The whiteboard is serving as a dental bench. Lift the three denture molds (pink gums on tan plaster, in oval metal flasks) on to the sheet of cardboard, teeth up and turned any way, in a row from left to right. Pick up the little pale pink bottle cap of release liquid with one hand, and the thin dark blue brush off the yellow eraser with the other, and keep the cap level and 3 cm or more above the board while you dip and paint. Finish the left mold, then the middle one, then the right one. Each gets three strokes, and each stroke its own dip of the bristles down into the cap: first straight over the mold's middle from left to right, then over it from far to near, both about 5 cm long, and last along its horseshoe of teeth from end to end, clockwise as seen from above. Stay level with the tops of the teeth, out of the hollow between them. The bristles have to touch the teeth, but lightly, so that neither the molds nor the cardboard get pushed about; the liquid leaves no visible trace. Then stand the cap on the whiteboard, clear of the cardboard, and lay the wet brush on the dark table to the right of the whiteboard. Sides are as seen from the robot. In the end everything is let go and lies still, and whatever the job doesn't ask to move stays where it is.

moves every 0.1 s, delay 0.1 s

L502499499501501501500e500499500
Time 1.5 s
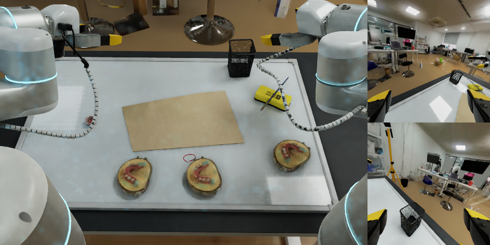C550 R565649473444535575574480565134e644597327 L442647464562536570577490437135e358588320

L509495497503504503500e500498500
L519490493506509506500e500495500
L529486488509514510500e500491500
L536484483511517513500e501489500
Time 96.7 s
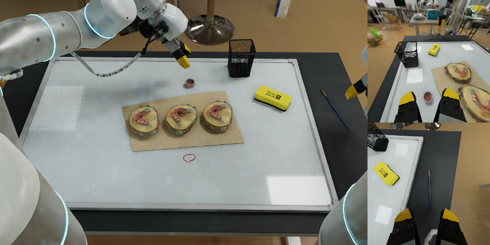C550 R621682425479597516596517520050e652594300 L504678464564576490484500401049e399590370

hold
hold
hold
hold
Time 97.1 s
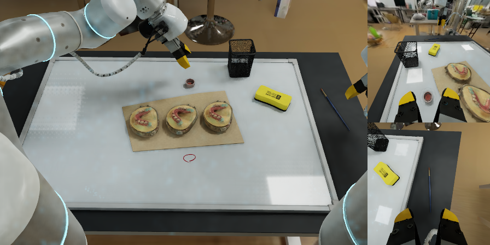C550 R621681425479597516596517520050e652594300 L504678464564576490484500401049e399590370

hold
hold
hold
hold
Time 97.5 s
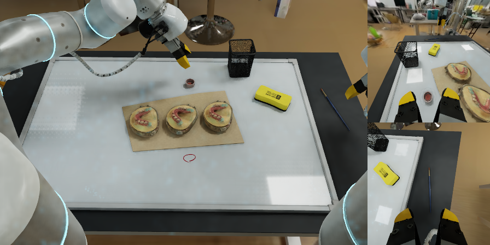C550 R621681425479597516596517520050e652594300 L504678464564576490484500401049e399590370

done
